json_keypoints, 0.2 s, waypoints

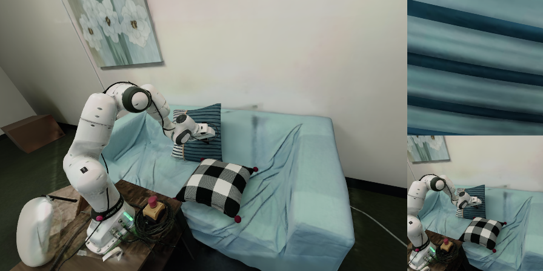R 672 -166 186, 54 -11 -83, 19 -95 25, 0. Camera -188 -682 884, 71 45 -53, 45 -88 -15
{"arm": {"points": [607.0, -152.8, 286.1, 670.2, -156.9, 183.7, 673.9, -175.9, 188.7]}}

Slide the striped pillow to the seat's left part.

{"arm": {"points": [612.7, -94.1, 283.2, 678.0, -93.4, 182.0, 682.2, -112.4, 186.6]}}
